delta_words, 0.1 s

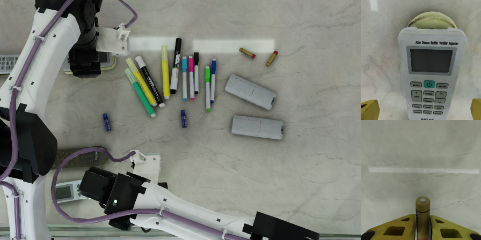R -76 813 -23, 6 100 -4, 100 -6 4, 10. L -232 783 317, -19 98 6, 12 8 -99, 74. Camera 847, -1 98 20, 100 1 0

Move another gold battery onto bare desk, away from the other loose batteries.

R left 17 down 7 away 5 tipaway 2 cw 2 tipleft 3 close 5 L right 1 up 1 tipaway 0
